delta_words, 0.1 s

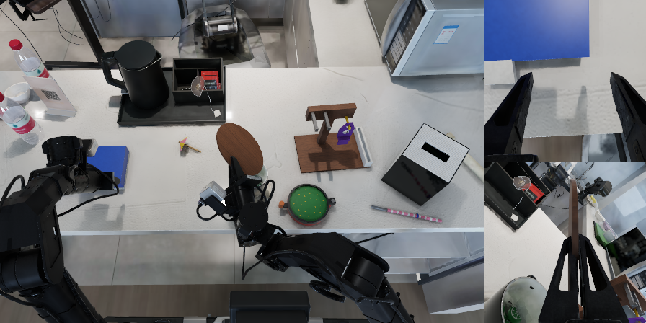R -24 707 385, -22 -3 97, 65 -75 12, 4. L -369 822 392, 4 90 44, 100 -4 0, 62. Camera 918, 0 88 48, 100 0 0

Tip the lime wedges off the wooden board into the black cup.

R right 16 up 16 away 13 cw 1 tipleft 1 close 4 L left 23 down 5 near 8 tipaway 3 ccw 1 close 1
